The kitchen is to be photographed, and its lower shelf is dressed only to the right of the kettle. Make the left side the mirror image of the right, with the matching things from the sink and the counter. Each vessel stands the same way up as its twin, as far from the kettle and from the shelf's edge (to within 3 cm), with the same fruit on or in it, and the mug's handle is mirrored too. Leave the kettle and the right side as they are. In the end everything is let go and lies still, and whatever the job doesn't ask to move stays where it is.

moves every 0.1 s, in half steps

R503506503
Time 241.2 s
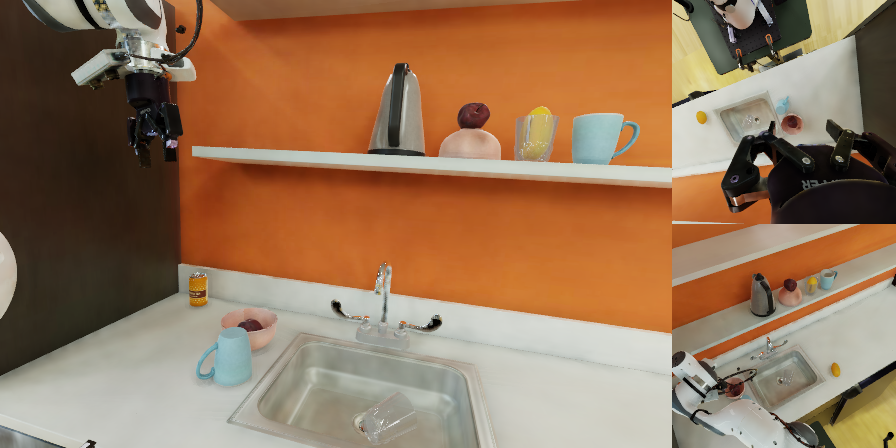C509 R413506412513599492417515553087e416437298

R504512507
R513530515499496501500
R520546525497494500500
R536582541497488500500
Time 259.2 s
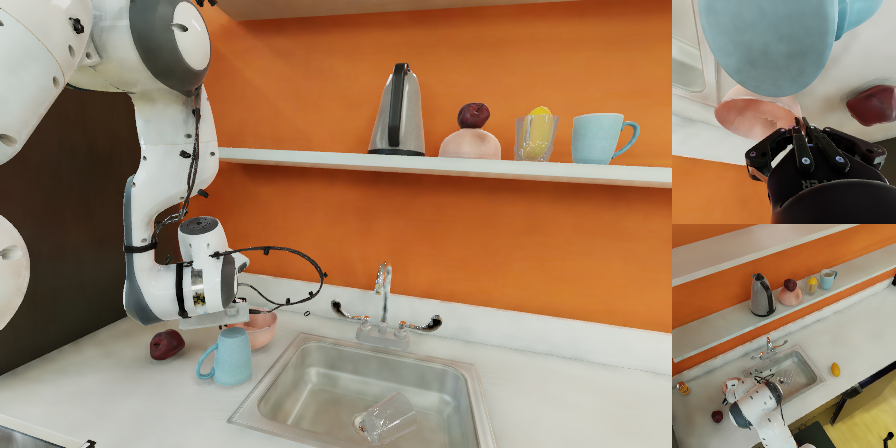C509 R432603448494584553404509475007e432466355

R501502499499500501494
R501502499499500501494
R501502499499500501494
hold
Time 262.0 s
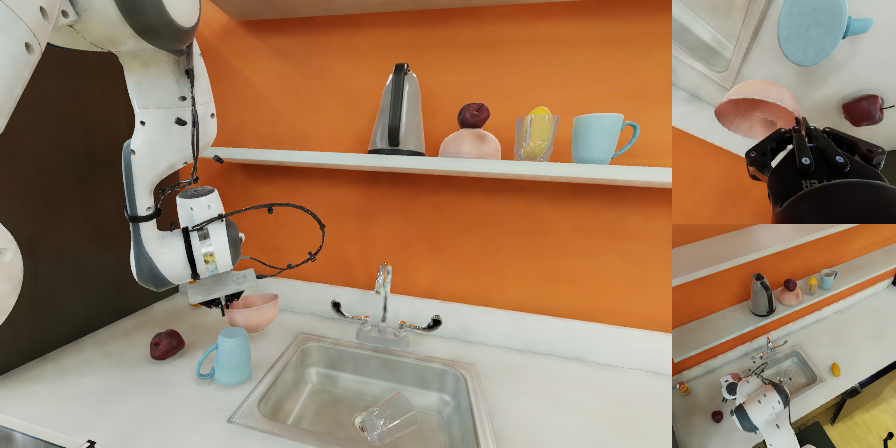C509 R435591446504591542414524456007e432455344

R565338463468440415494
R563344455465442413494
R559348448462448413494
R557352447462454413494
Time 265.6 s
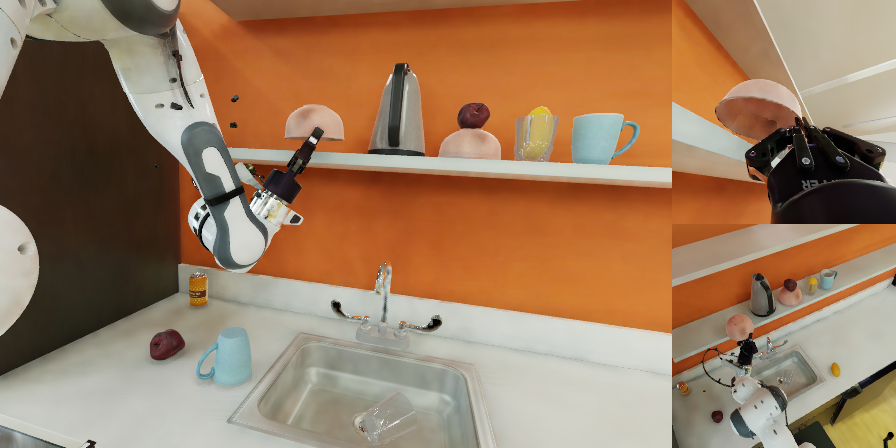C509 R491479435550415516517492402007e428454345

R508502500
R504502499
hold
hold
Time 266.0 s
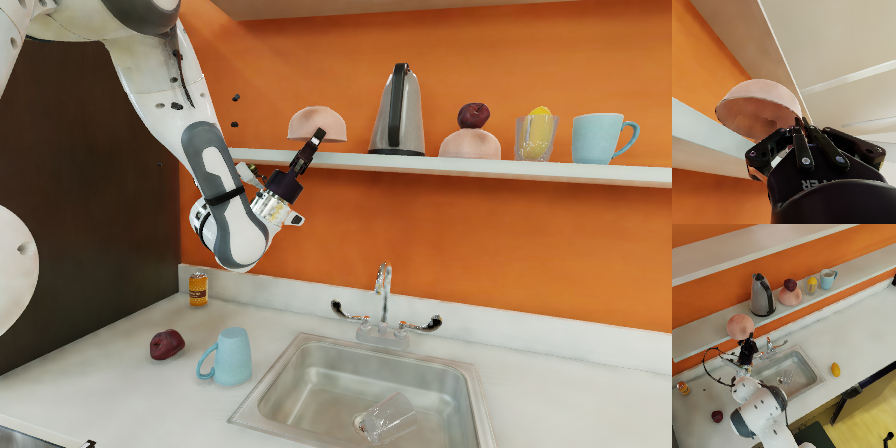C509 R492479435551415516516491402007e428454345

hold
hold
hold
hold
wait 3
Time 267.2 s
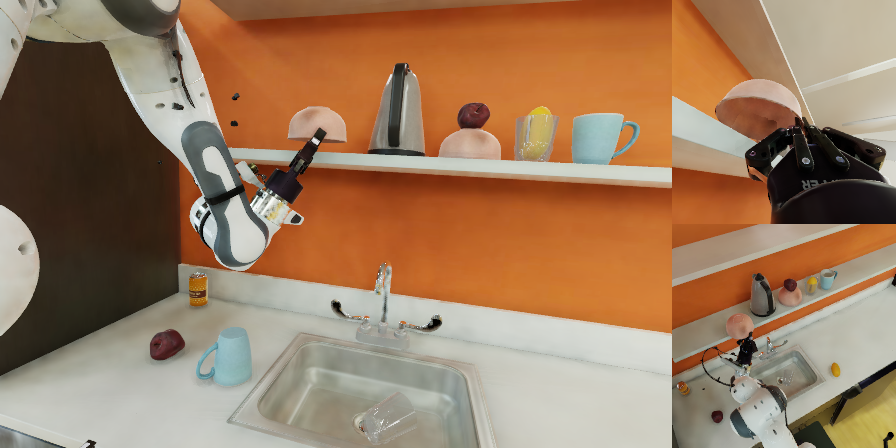C509 R492479437552416517517491402007e428455345

R510534544
R509536540
R510536535
R510530527
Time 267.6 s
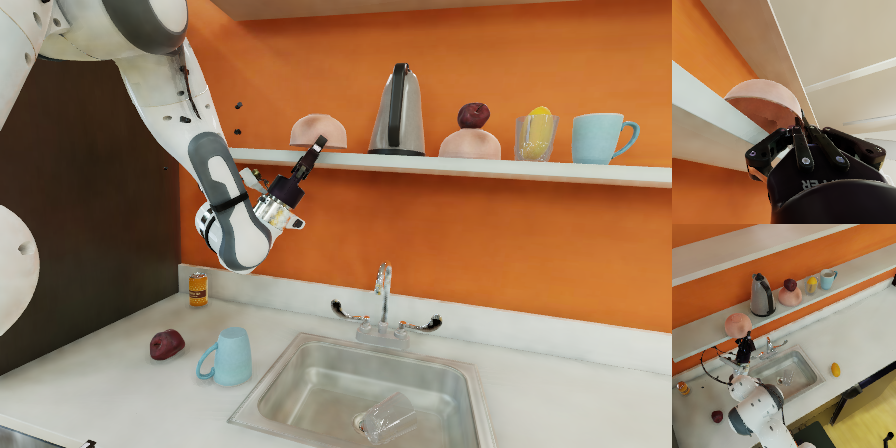C509 R492483442552416517517491402007e428459349

R509524520
R509516514
R509512508
R509510506
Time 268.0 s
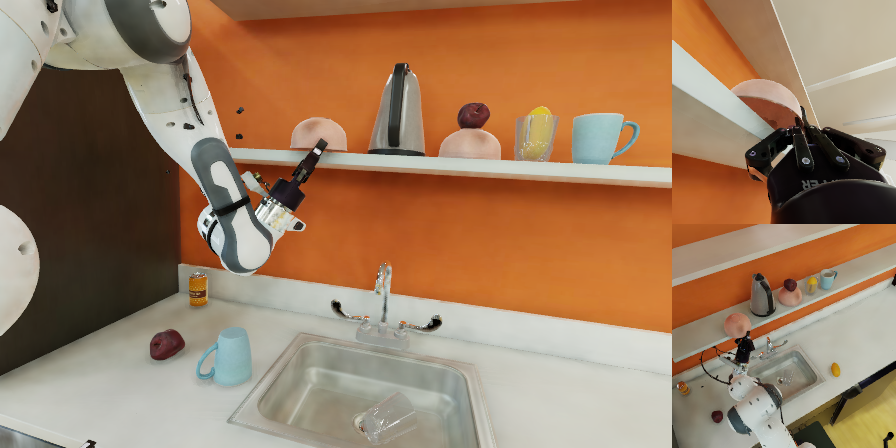C509 R493484443552416517517491402007e428460351

R507510504
R507510504
R506510503
R504508501501500499515
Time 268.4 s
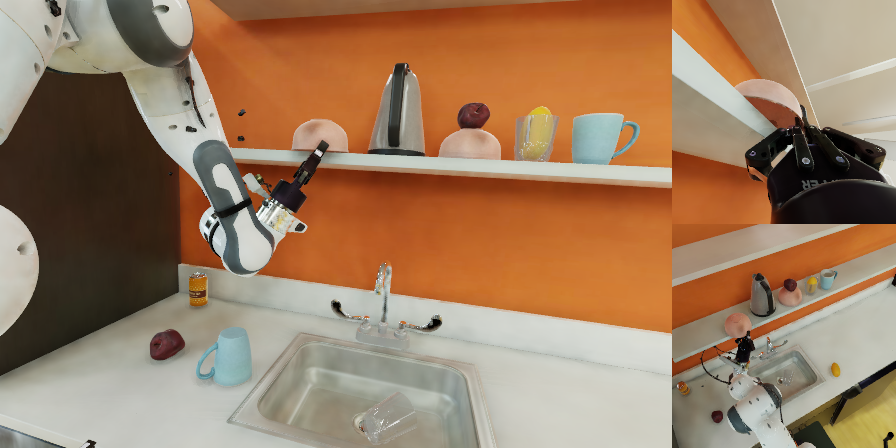C509 R494485444552416517516491402007e428461352

R500504500501500499515
R499500499501500499514
R497500497501498499505
R496500496
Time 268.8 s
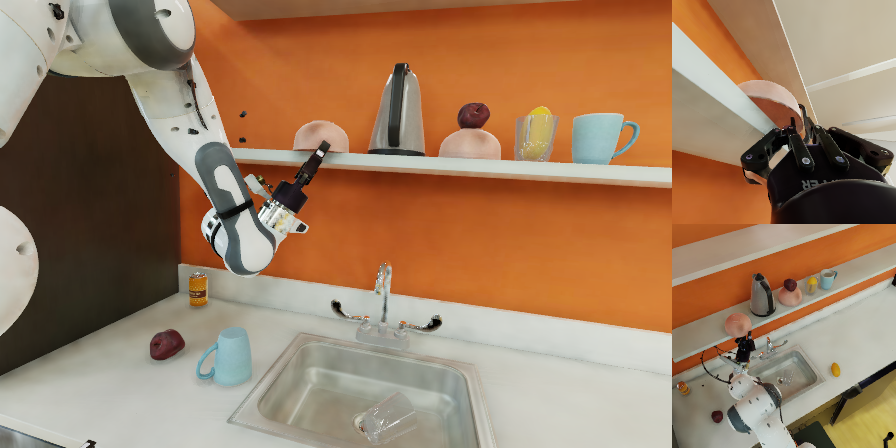C509 R494485444552416516516491402022e429462353

R496500496
R497502497
hold
hold
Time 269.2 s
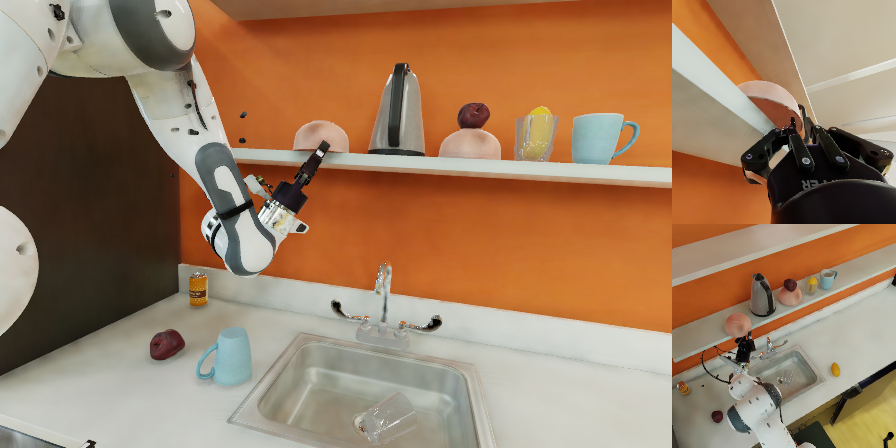C509 R494485444551416516516491402022e429462353

hold
hold
hold
hold
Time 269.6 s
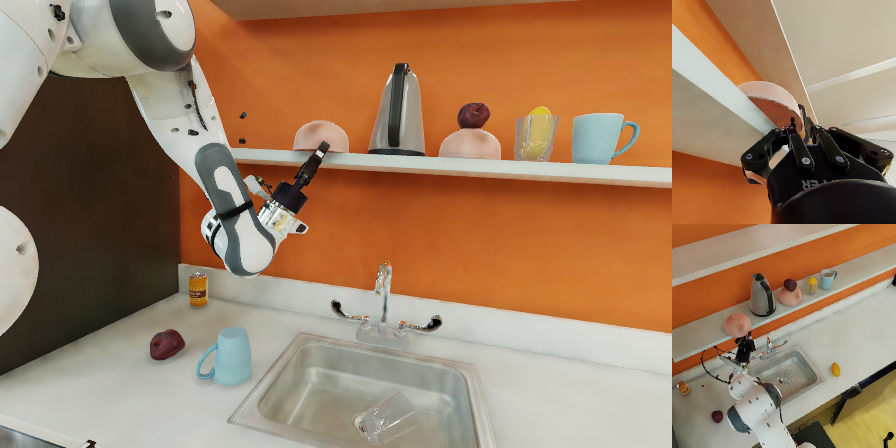C509 R494486444551416516517491402022e428462353

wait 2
R496504499
R491510497
R477532492
R466552486
R457568483492504514540
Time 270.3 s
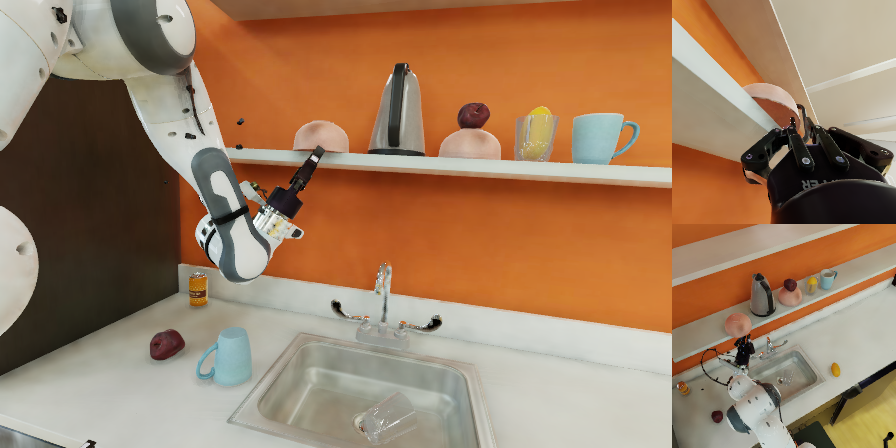C509 R490490443551416517518490402023e428462353

R453576479482506530540
R453552485469504551540
R456526491458502568537
R463490495453494580529
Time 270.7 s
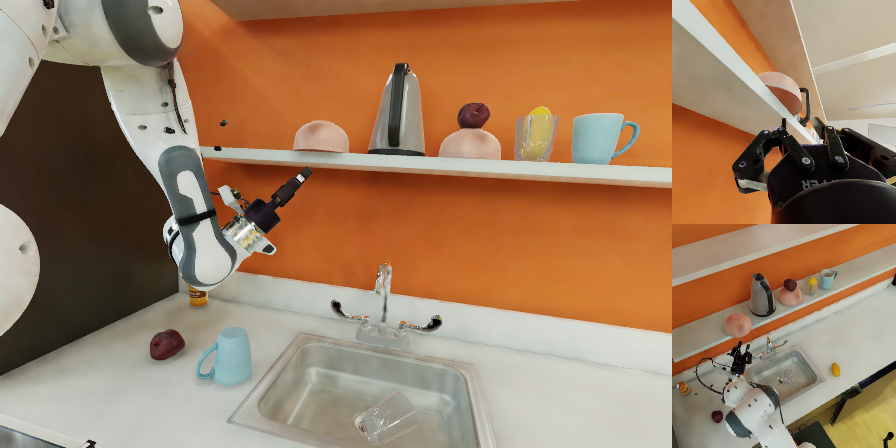C509 R484501444569433527521482404055e425457347

R465464490453488583520
R469450483457476584511
R469450478463470581500
R471452475468462578500
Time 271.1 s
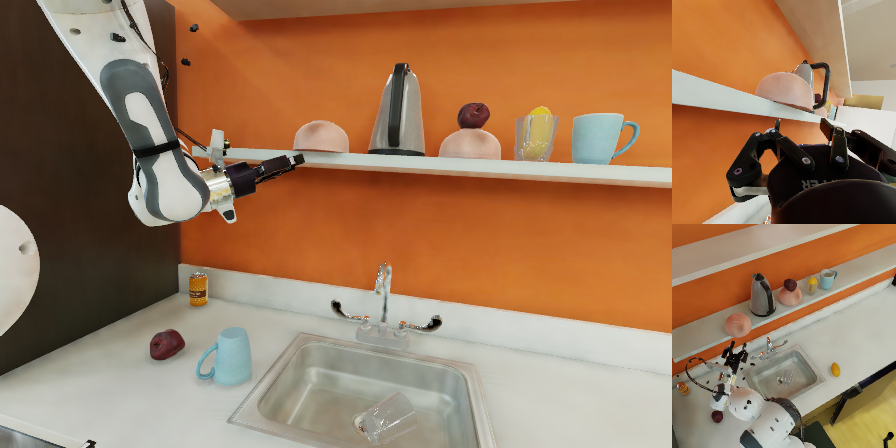C509 R480496446584468544538477410070e422442323

R471454475474460575500
R477454478481456574500
R480452480487454571500
R491456494489458560500
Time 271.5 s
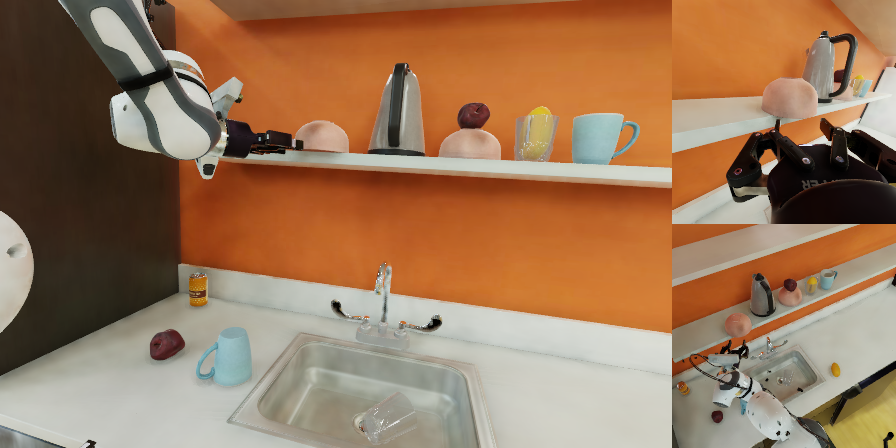C509 R477488444575507565566490425070e423436296

R503460508492462548500
R516474532495476531500
R526488553497486517500
R526500568497492509500
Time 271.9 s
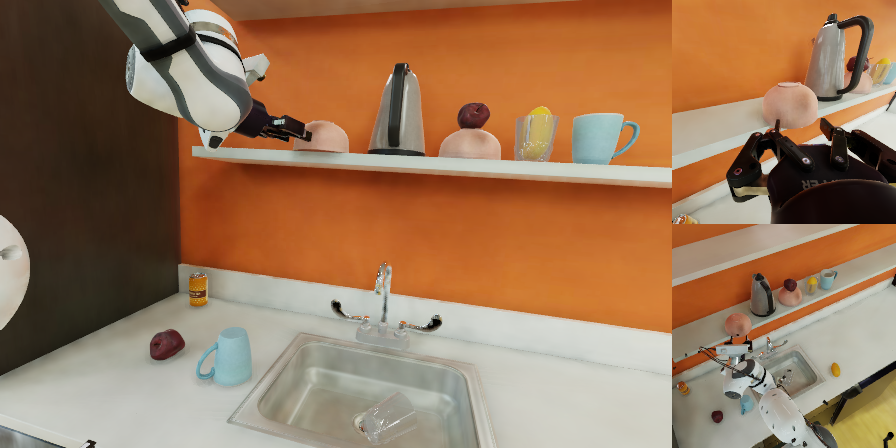C509 R480484445566518573574500433070e425436291

R525506578496494504500
R523506579496494504500
R523502576497494503500
R521498570499494504500
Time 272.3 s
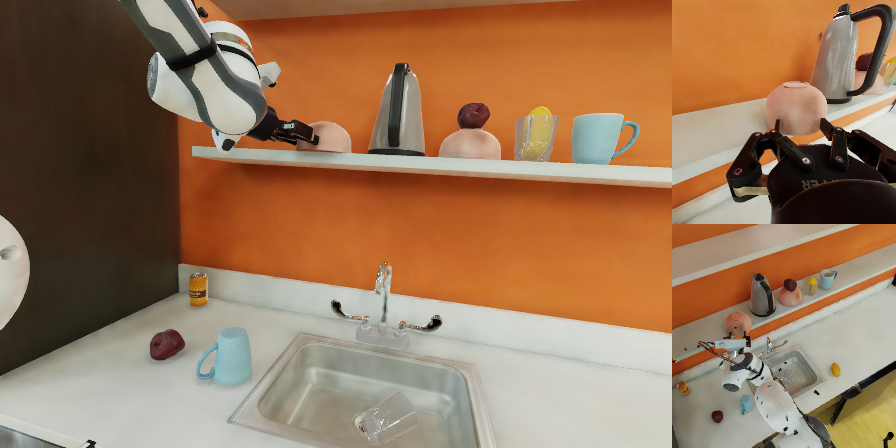C509 R484485453566519573574499433070e426437299

R519496563499494504500
R516496555499494504500
R513496549499494504500
R509496542499494504500
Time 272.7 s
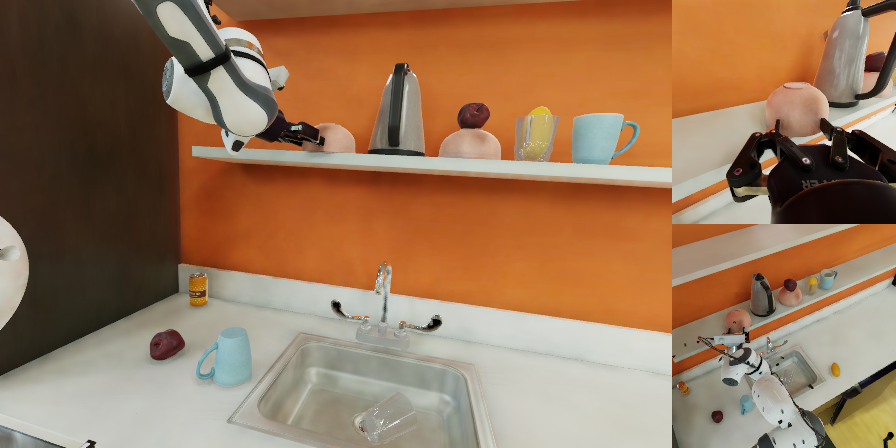C509 R486485458566520573574499433070e427437305

R506496537499494504500
R502496530500496503500
R499496524
R499496521
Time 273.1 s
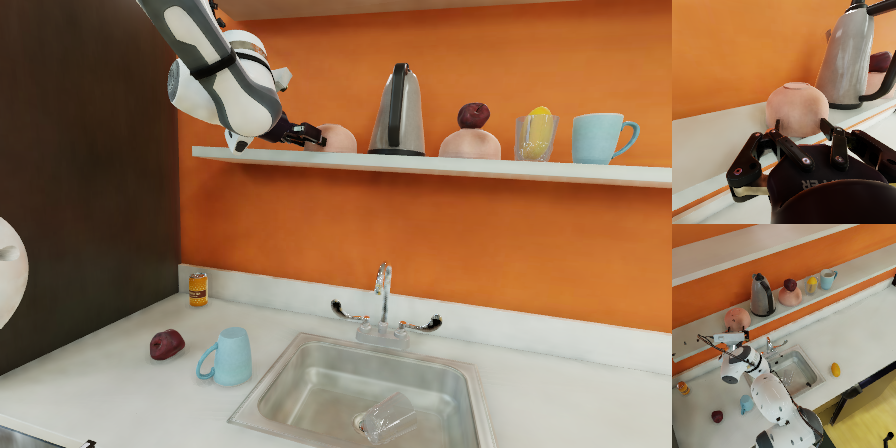C509 R487485460565520573575499433070e428438307

R497496520499496504500
R496496518499496504500
R496498516
R497498511
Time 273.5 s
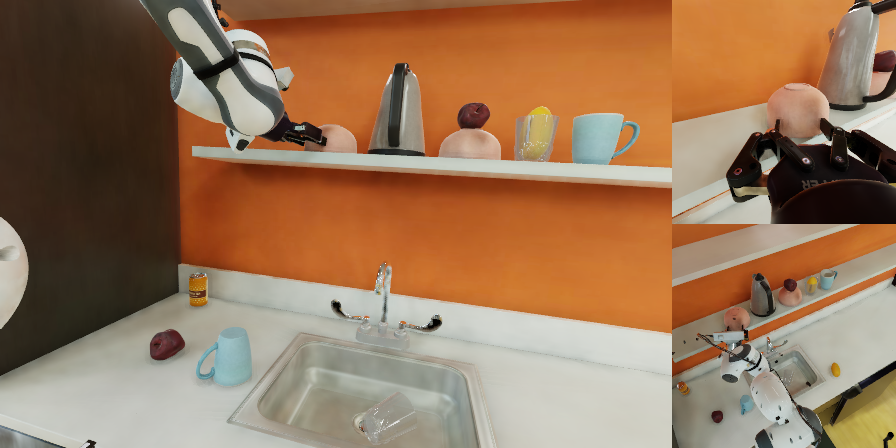C509 R487484461564520574575500434070e428438308

R499500507
R497500503
hold
R496502499
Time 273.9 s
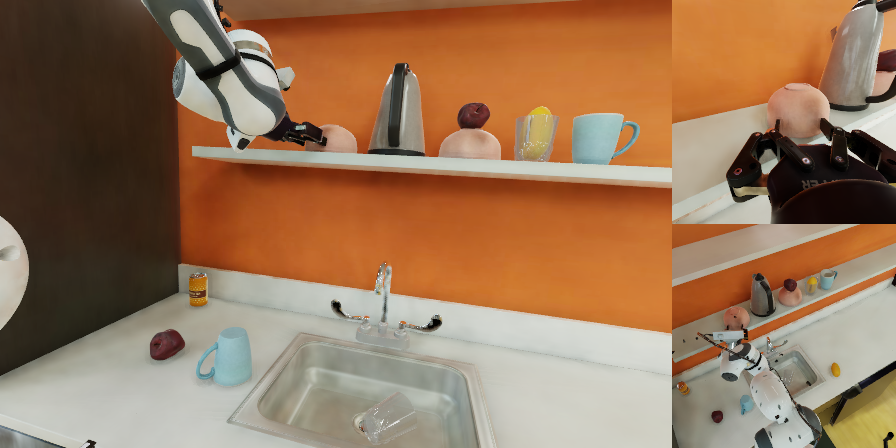C509 R487484462564521574576500435070e428438309

hold
hold
hold
R501500496
R501500496
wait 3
R494500492
R491498486500500497500
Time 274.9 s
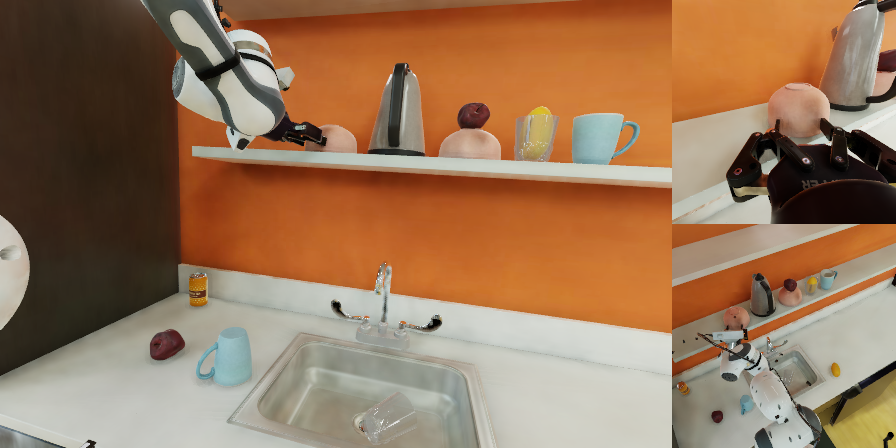C509 R487484462564521574576500435070e428438308

R477494469
R464490451499498496500
R441490431510504510517
R424492417519510524517
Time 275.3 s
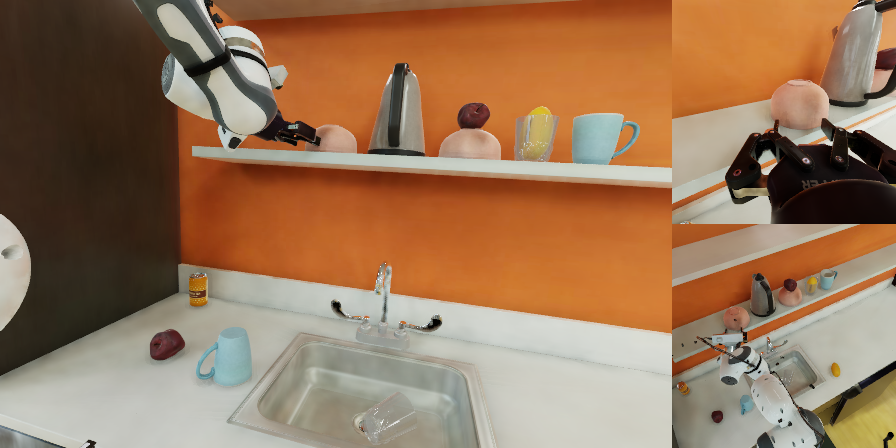C509 R482485459562523575576502436078e427437304

R410512417534518545514
R402532420546524562505
R399564432553534577500
R400586442557540587500
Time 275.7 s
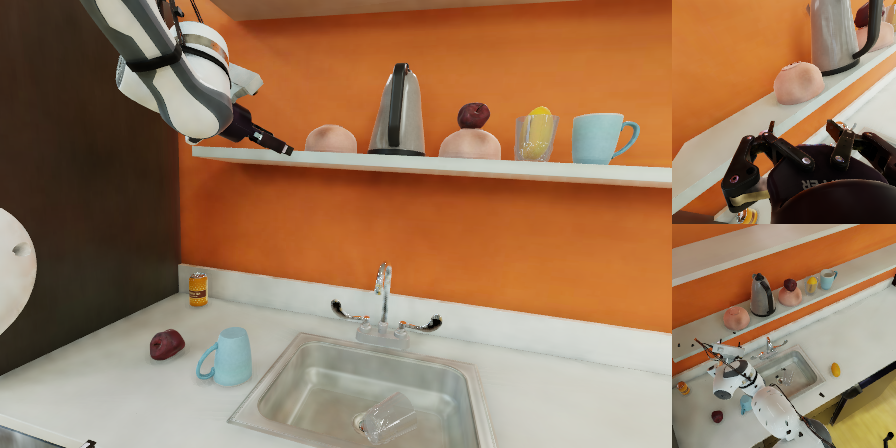C509 R467491450562528573563538432087e424436295

R402604454560544590500
R405614463560548590500
R408622468560552590500
R409628475559554588500
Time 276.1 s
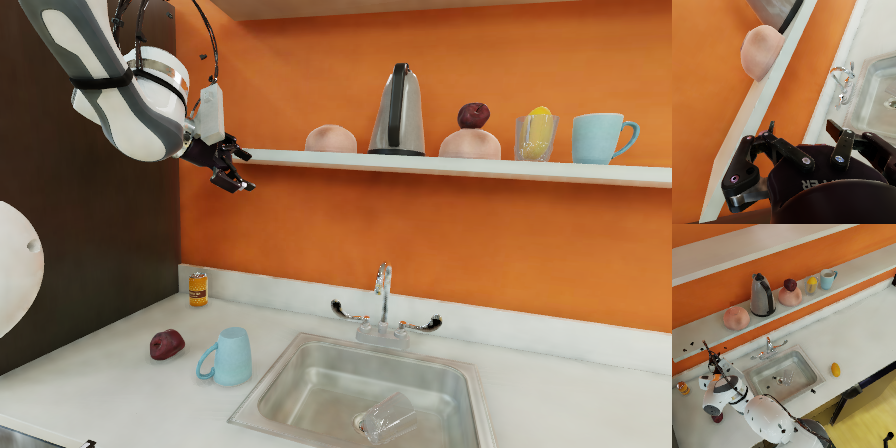C509 R451509445562539568519577439087e423436296

R411634480559558586500
R412636484557560584500
R412638484556562580500
R414638485556564577500
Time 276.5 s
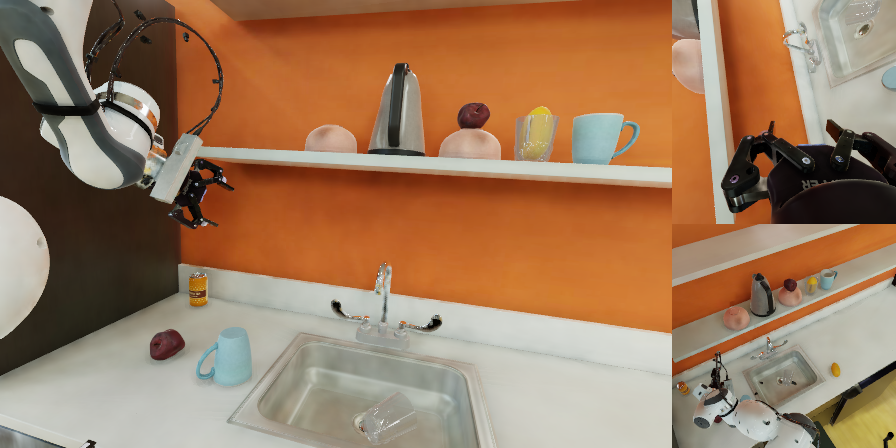C509 R436530442561550561467587463087e420437304

R415636484555566573500
R414636483554568570500
R412636484554570567500
R411634485554572564500
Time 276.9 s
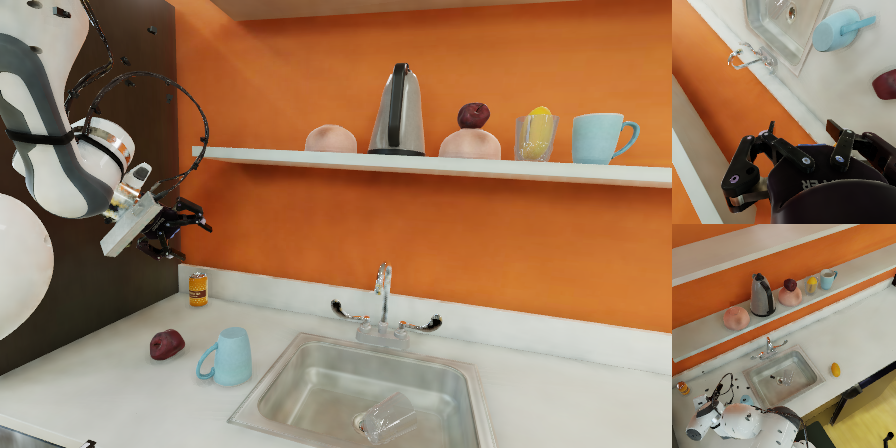C509 R422552437560559554430571501087e417440316

R409634487554574562500
R409634487554576562500
R411634485553578557500
R412632484553578555500
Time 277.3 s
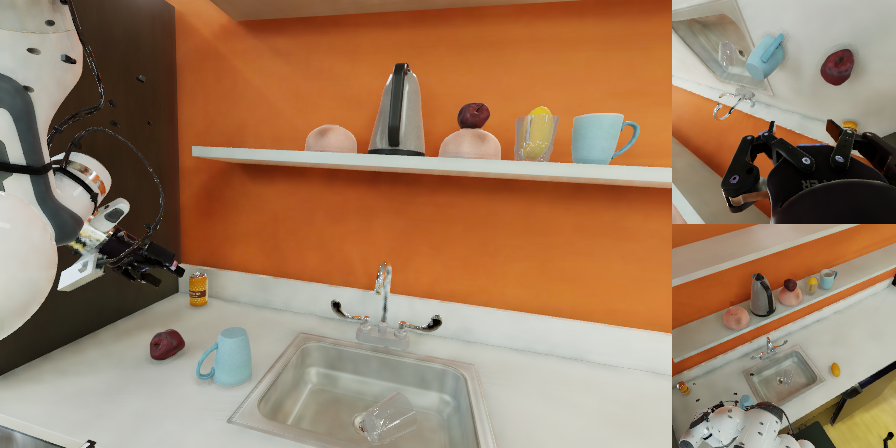C509 R408572432559566547420540544087e412445329

R418620487549574548500
R425610488544568543500
R441586492537556534500
R453568496533548527500
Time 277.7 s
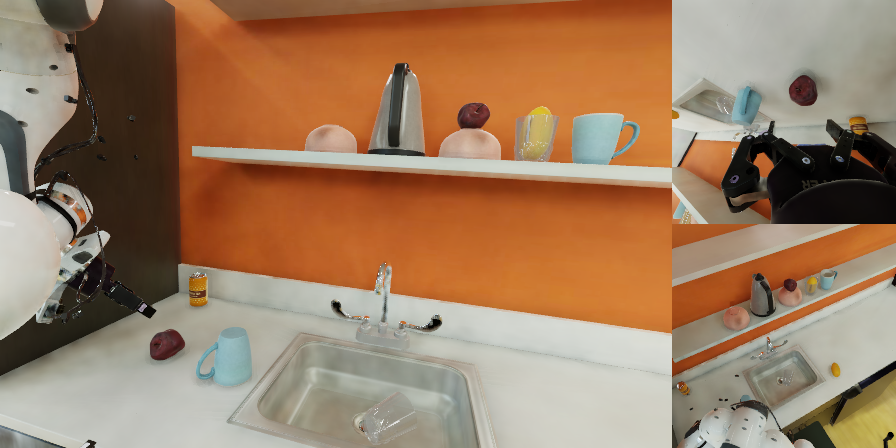C509 R397589428557571541433512573087e407452339

R469544500524536518500
R477530503519526513500
R486514506514518506500
R493504507510512501500
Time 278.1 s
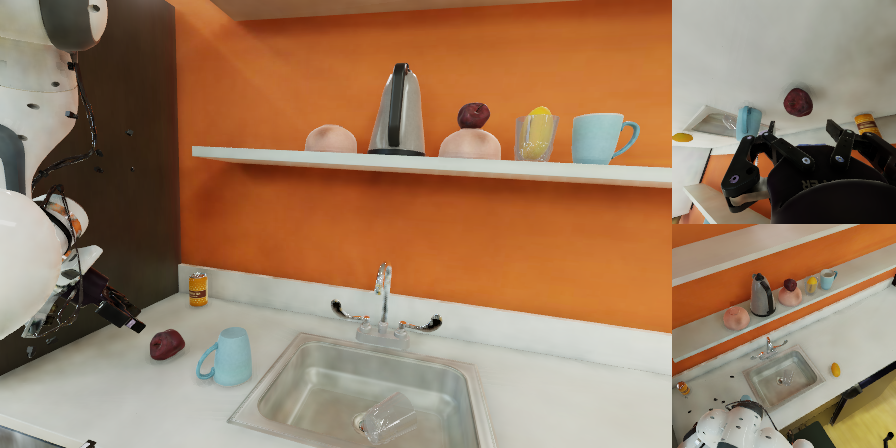C509 R394594427557572540441502581087e405455343

R494498506507508499500
R497496506506506500500
R496496504506504500500
R497496503504504499500
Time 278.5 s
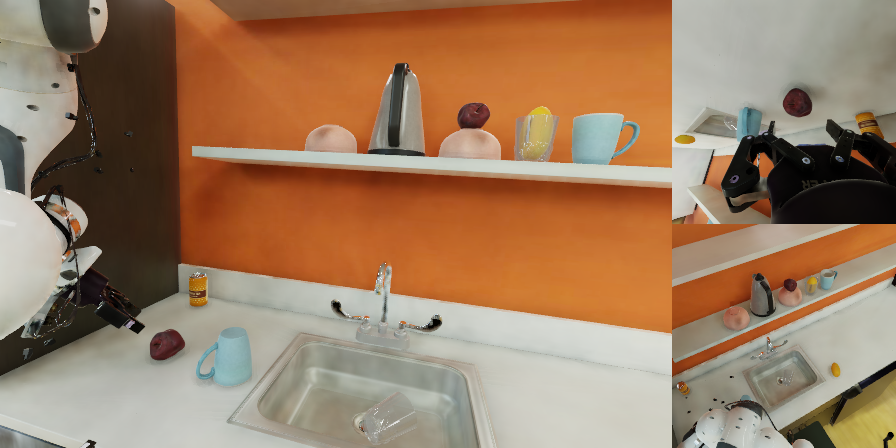C509 R394594427557572539443501582087e404456344

R499496504
R499498504
hold
hold
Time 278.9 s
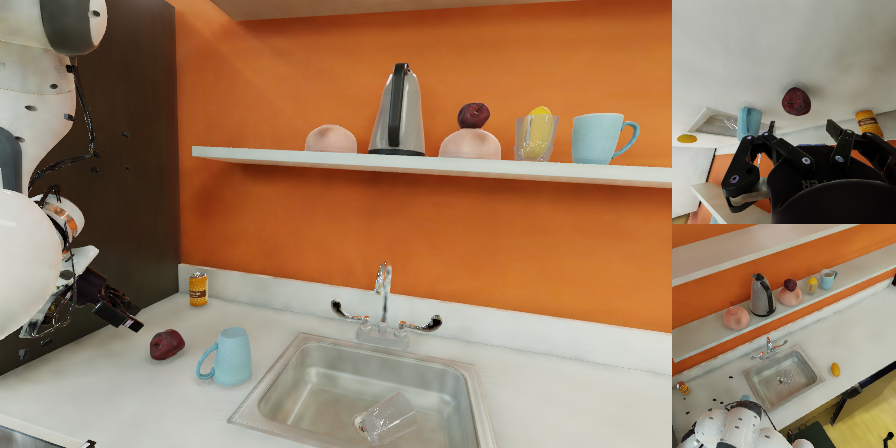C509 R393594428558571540444500583087e404456344

hold
hold
hold
hold
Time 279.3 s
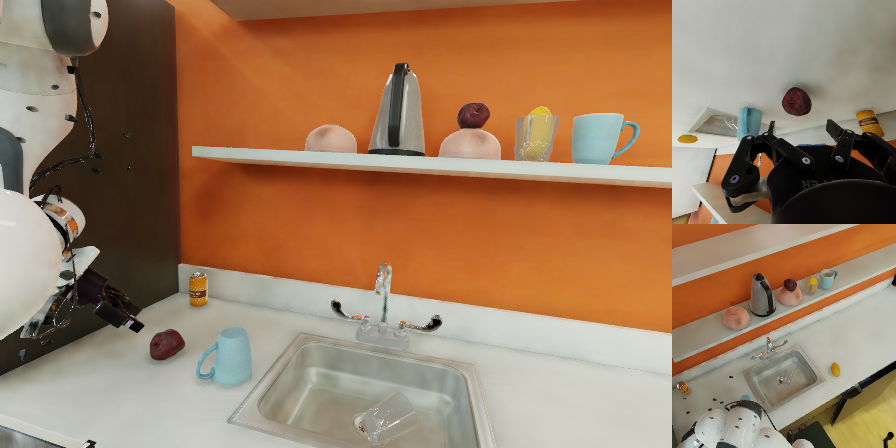C509 R394594428559571539444500583087e404456344

R501504501
R503508503
R507524507
R513538513
R521558521
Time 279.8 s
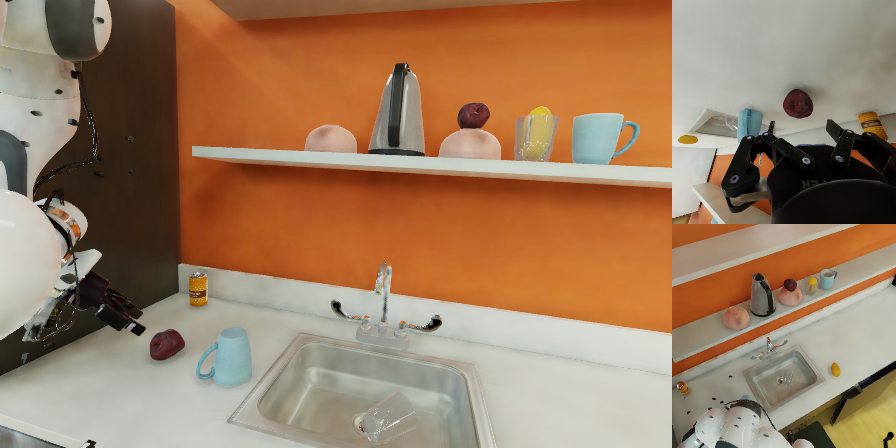C509 R395597428559571539444501583087e404458346

R530574529
R531578534
R530574535
R524562532
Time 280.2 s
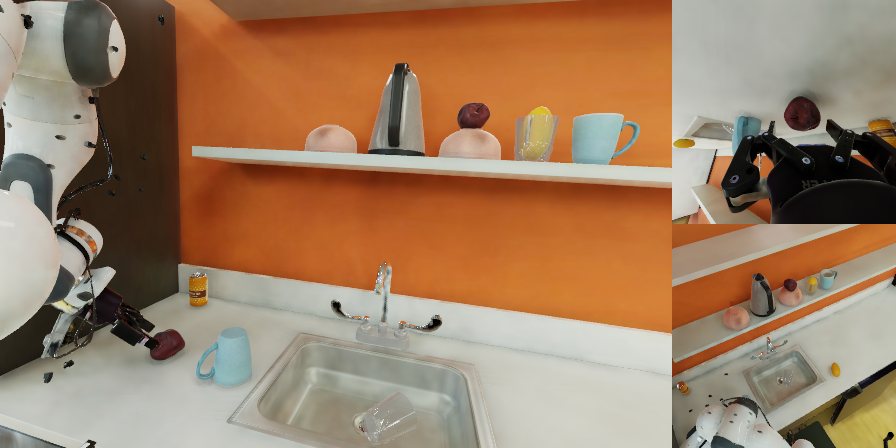C509 R401606431560570538445502583087e404464352

R520550531
R514538525
R512530523503496503500
R509522517503496503500
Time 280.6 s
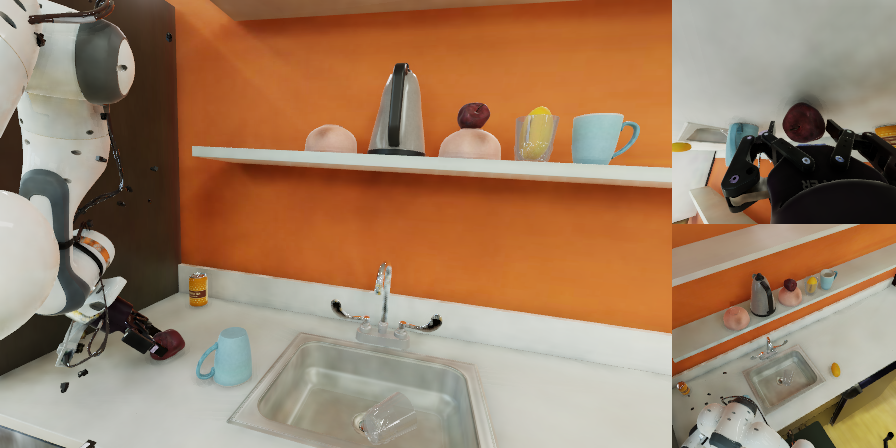C509 R404612434560570538445502583087e405468356

R506518514
R502512510
R500508508501496504500
R499506507501496504500
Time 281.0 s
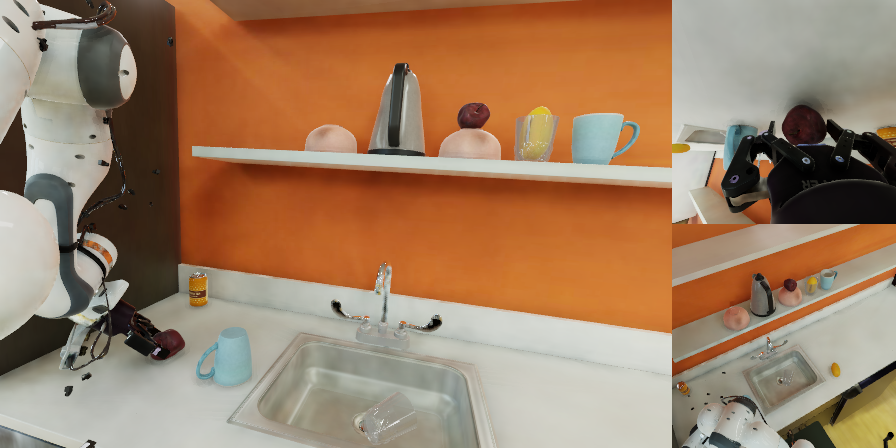C509 R404613435560570539445501583087e405469357

R499504507
R499504507
R497504506
R499504504
hold
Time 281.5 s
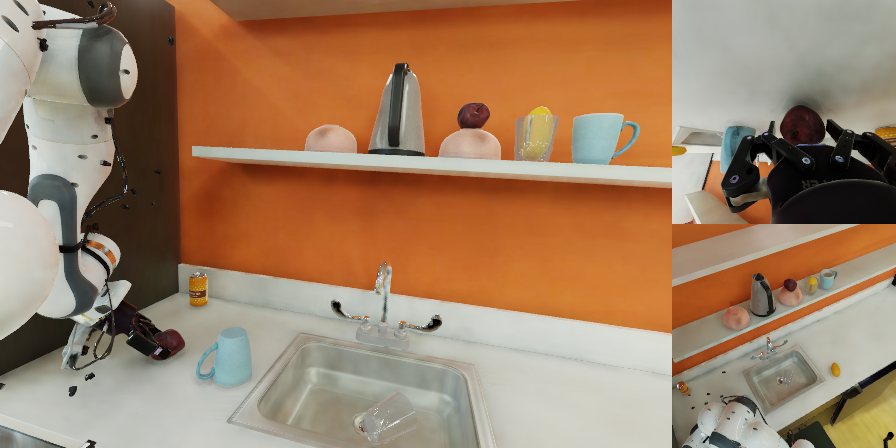C509 R404614436559571540444500583087e405469357

R499500499500498500460
R499500499500500500460
R499498499500500500460
R499498499500500500460
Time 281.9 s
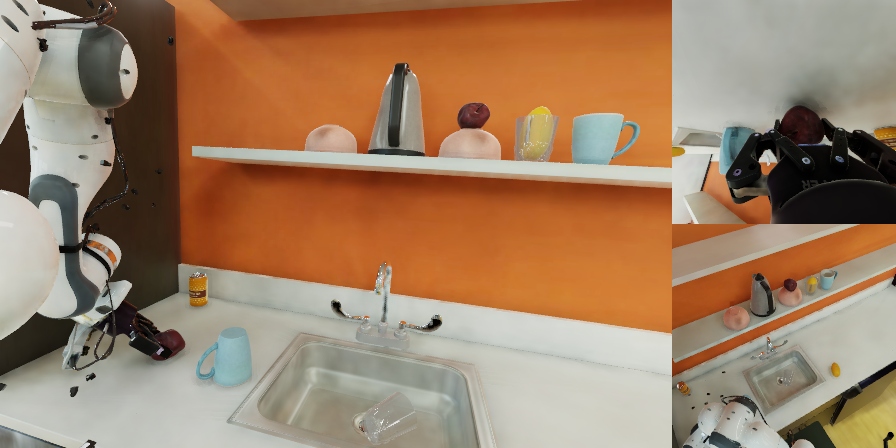C509 R404614436558571540443500583072e405469357

R500498497500500500460
R500498497500500500460
R500498497500500500460
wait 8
R500490497
R500482497
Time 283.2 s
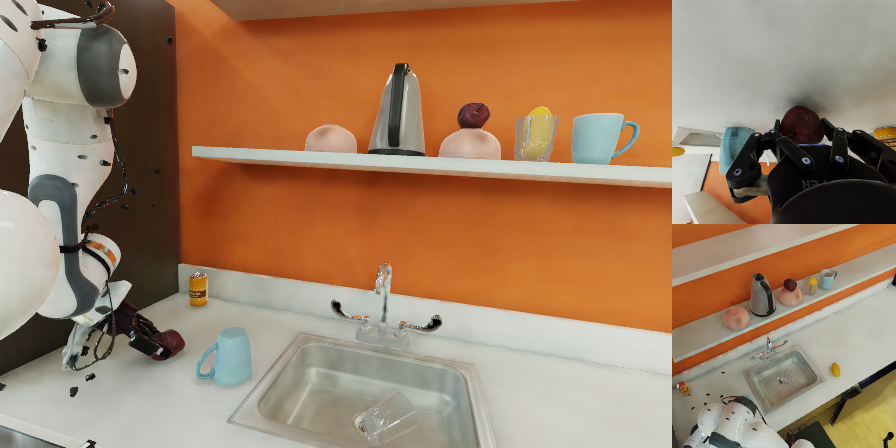C509 R404614436558571540443500582072e405469357

R501456499
R503432500
R520390503494502494490
R535356504489502489490
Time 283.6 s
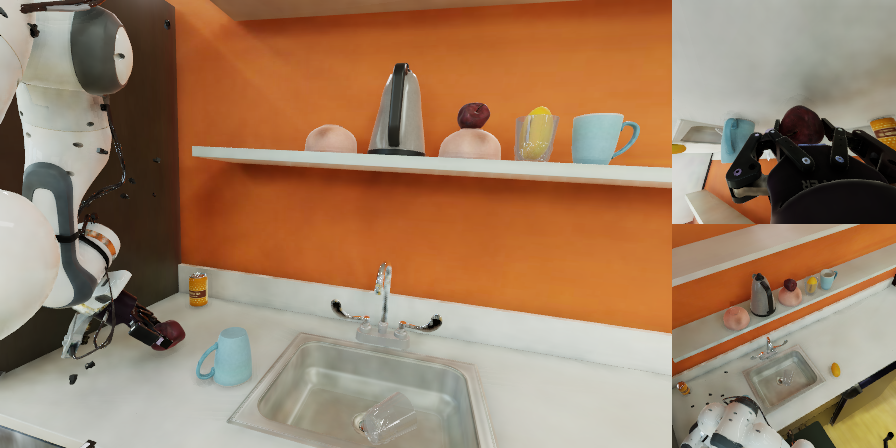C509 R404606437558571540444499583072e406464353

R557330505484502485490
R572320506480502483490
R582320502477504483490
R586324498474504486490
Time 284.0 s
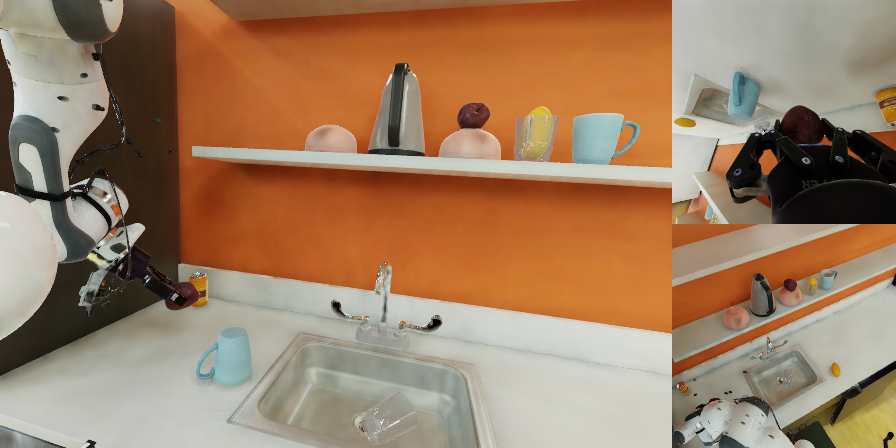C509 R413580440564569535446508584072e410453341

R586330495474504489490
R586332495473502493490
R586334495475502497490
R583334498475500500490
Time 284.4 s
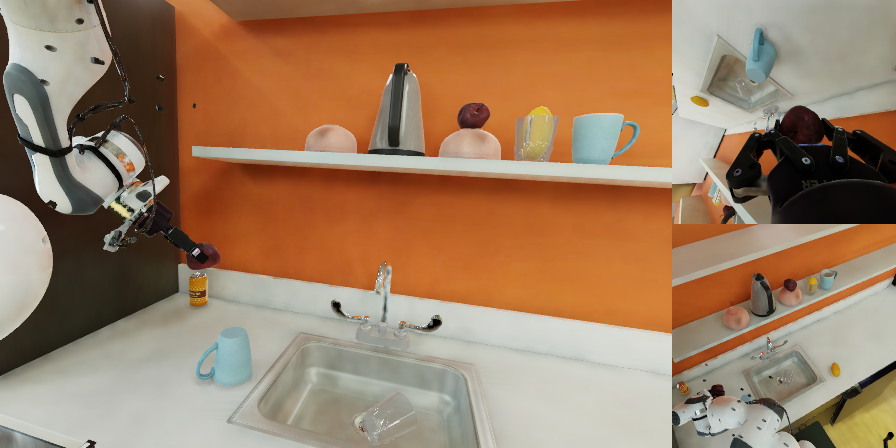C509 R426556441566570527448517584072e415445329

R583334501476498504490
R582336502479496507490
R583338503482494510490
R583340503483490511490
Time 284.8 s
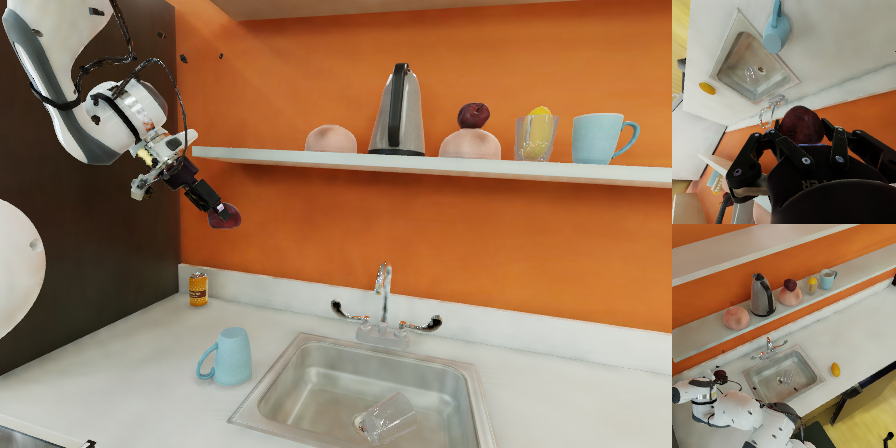C509 R438531443562575523446520582072e419440318

R585342505486488514490
R585342505487484516490
R585342508493480516490
R584344512496478516490
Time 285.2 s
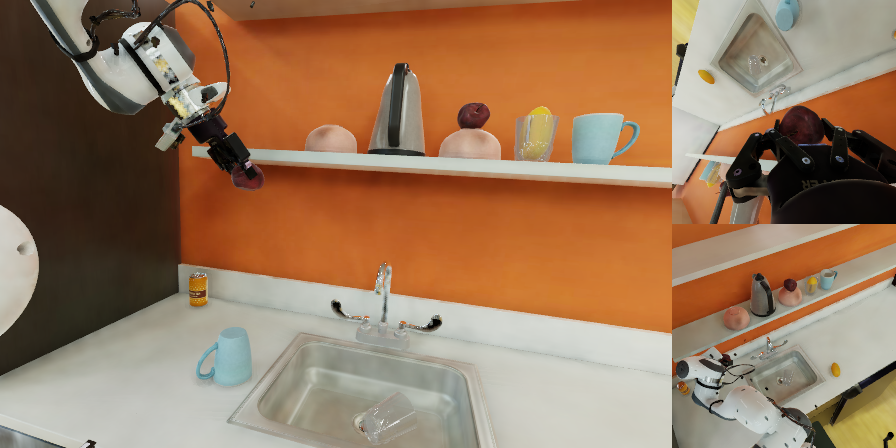C509 R451507444554580525440516578072e421438308

R584346518503474514490
R584348526507470513490
R587352532510468510490
R591354536513466507490
